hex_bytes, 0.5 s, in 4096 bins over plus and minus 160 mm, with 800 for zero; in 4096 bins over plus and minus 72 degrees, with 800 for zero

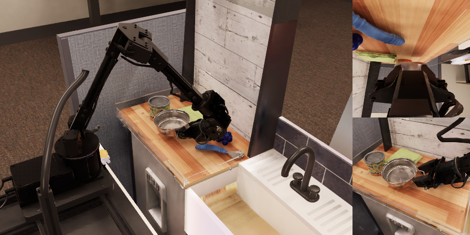R 27 574 836, -48 57 67, -79 4 -61, 36. Camera 630, 0 54 84, 100 0 0

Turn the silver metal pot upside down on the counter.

4A88A77E98FB74D764FFF
